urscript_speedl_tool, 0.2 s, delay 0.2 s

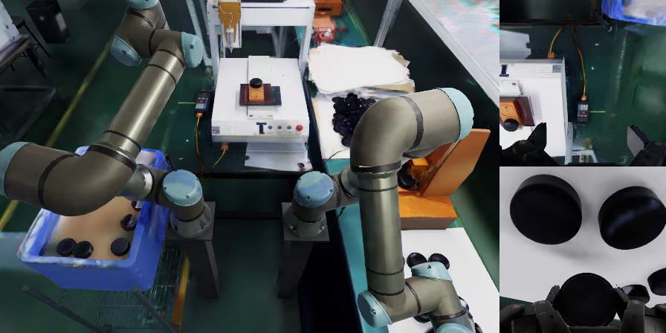R 608 932 252, 56 71 43, -59 -2 81, 61. L -269 563 941, -1 88 47, -100 -2 1, 88. Camera 998, 0 76 64, 100 -1 0

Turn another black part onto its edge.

speedl(in_tool([-0.001, -0.002, 0.000, -0.01, 0.02, -0.01]), a=5) # right
rq_move(194) # right
speedl(in_tool([0.000, 0.000, 0.000, 0.00, 0.00, 0.00]), a=5) # left
rq_move(0) # left
